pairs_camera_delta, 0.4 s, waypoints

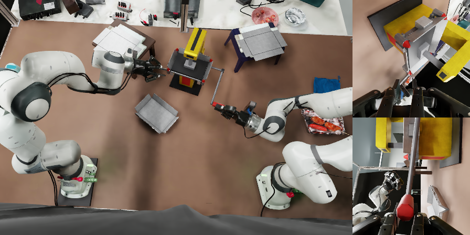R 221 -53 1220, -89 -43 14, -1 33 95, 24. L -67 -238 1196, 88 8 47, 28 -89 -37, 26. Camera 1286, 2 -35 -94

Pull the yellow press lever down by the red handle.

R: position x=+26 y=-109 z=-105 rotation rx=-1.4 ry=+1.2 rz=+4.5 grip=-24 | L: position x=+0 y=+0 z=+0 grip=+1
